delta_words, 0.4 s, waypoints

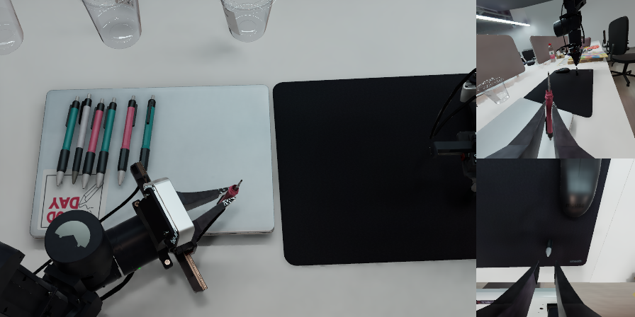R 294 768 348, 1 100 -1, 100 -1 0, 24. L -34 745 312, 87 3 49, 48 19 -86, 10. Camera 849, -2 90 44, 100 2 0

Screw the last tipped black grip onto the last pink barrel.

R left 1 down 52 away 3 tipaway 0 open 1 L right 0 close 10
